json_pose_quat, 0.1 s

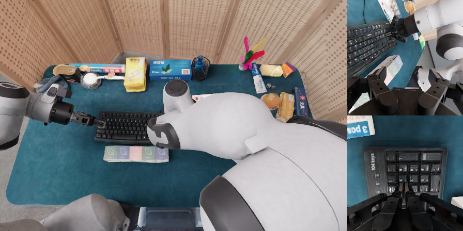R 415 22 39, -1 0 -100, -100 -9 1, 1. L 326 276 224, -3 -91 -41, -36 -37 86, 74. Camera 128 -7 856, 38 5 -92, 12 -99 -1
{"right": {"position": [0.415, 0.022, 0.039], "rotation": [0.004, 0.737, -0.676, -0.003], "gripper": 0.001}, "left": {"position": [0.326, 0.276, 0.224], "rotation": [0.537, 0.824, -0.161, 0.084], "gripper": 0.074}}

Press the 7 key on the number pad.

{"right": {"position": [0.415, 0.022, 0.038], "rotation": [0.003, 0.736, -0.677, -0.003], "gripper": 0.000}, "left": {"position": [0.331, 0.271, 0.233], "rotation": [0.563, 0.816, -0.108, 0.074], "gripper": 0.075}}
